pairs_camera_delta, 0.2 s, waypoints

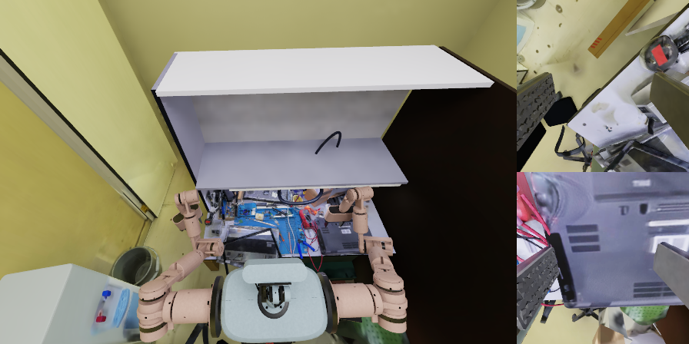R 455 320 1185, 1 65 76, 100 -3 1, 82. L -390 329 1181, -2 62 79, 71 -54 45, 81. Camera 1241, -1 -63 -78

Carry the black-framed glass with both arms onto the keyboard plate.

R: position x=+0 y=+1 z=+3 rotation rx=+0.1 ry=+1.2 rz=-2.2
